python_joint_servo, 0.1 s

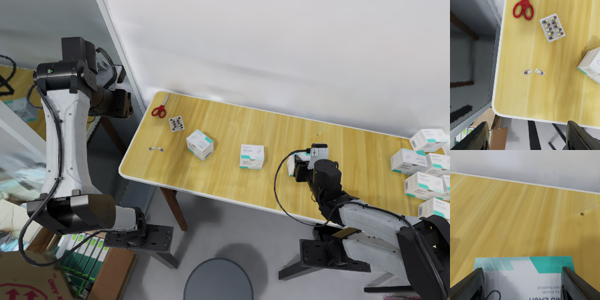R joints 28 65 10 29 18 9, 294 -214 89, 89 12 -43, 13 -99 0, 57. L joints 14 77 97 -84 6 12, 271 355 301, 44 -1 -90, 0 -100 2, 56. Camera -156 41 862, 51 2 -86, 9 -100 2
right.servo_j([0.485, 1.131, 0.166, 0.499, 0.317, 0.155])
right.gripper.move(0.057)
left.servo_j([0.237, 1.345, 1.690, -1.472, 0.113, 0.201])
left.gripper.move(0.056)

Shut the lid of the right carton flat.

right.servo_j([0.495, 1.129, 0.144, 0.507, 0.337, 0.168])
